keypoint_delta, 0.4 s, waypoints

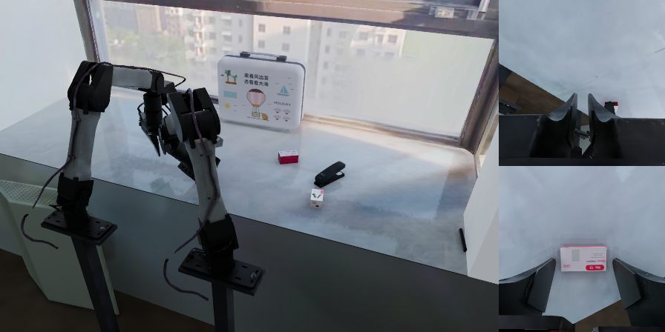R -149 770 1091, 51 77 38, 62 -2 -79, 86. L -305 719 1195, -3 100 -4, 85 5 52, 16. Camera 794, 0 55 84, 100 0 0

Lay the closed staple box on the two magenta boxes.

R502503502495501503501501496 L500500500500500500500500500
